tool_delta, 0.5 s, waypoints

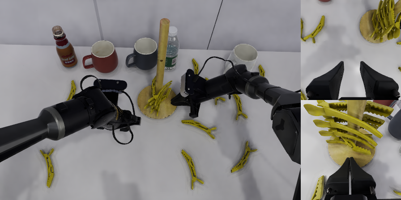R 95 672 413, -72 69 9, 9 -3 100, 0. L -80 607 305, 8 94 33, 99 -4 -12, 37. Camera 695, 2 85 53, 100 -2 0

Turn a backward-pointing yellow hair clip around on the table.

R485496507501497501500 L424365498511472452501
